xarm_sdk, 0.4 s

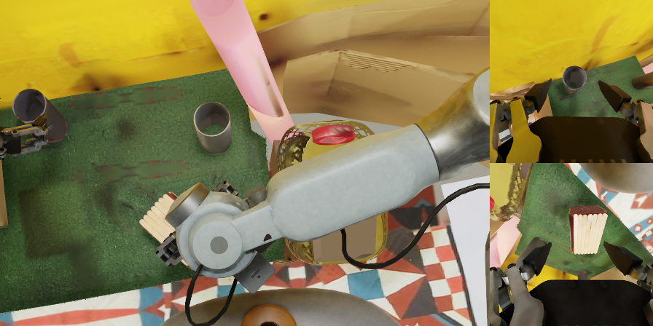R 293 105 119, 18 16 -97, -66 76 0, 91. L 487 360 166, 62 -17 -77, -26 -97 0, 85. Camera 165 37 1111, 21 -2 -98, -10 -100 0
right.set_servo_cartesian([293.2, 105.3, 118.7, -179.9, 14.0, -139.0])
right.set_gripper_position(840)
left.set_servo_cartesian([486.9, 359.6, 166.1, 179.9, -39.7, -15.0])
left.set_gripper_position(786)

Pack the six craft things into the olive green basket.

right.set_servo_cartesian([287.5, 133.4, 91.8, -179.9, 16.6, -137.5])
right.set_gripper_position(848)
left.set_servo_cartesian([486.8, 359.6, 165.9, 179.9, -39.7, -15.0])
left.set_gripper_position(787)
